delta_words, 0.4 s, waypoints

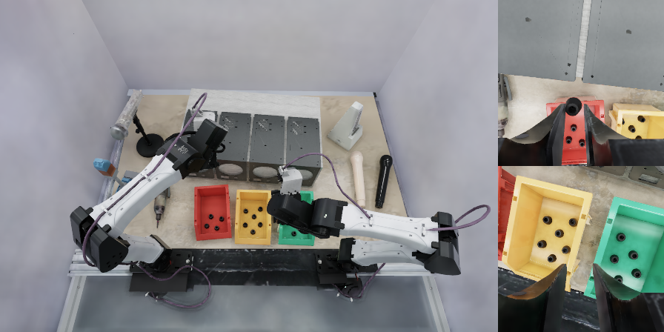R 98 815 283, -27 73 63, 96 14 25, 30. L -126 744 424, -3 76 65, 100 0 4, 17. Camera 970, 1 88 47, 100 -1 0

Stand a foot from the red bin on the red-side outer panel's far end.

R left 89 down 73 near 8 tipnear 1 ccw 3 tipleft 1 close 1 L right 3 up 27 away 164 tipnear 4 cw 11 close 6
